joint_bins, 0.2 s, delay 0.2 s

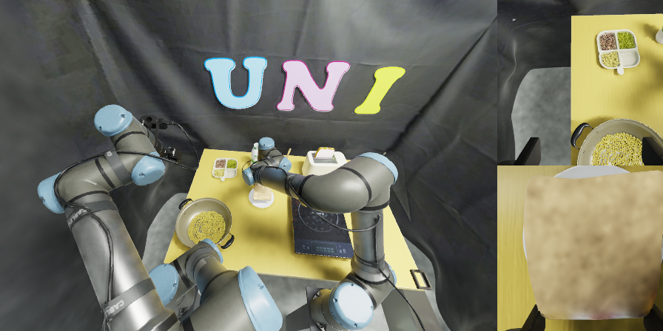R joints -52 -121 -94 -57 90 214, 573 -17 49, -6 0 -100, -7 100 0, 86. L joints -46 -54 -111 -85 72 41, 375 365 420, 47 -1 -88, -2 -100 0, 88. Camera -119 25 962, 67 4 -74, 9 -100 2

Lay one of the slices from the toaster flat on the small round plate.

128 127 127 130 128 128 219 128 128 128 128 128 128 255
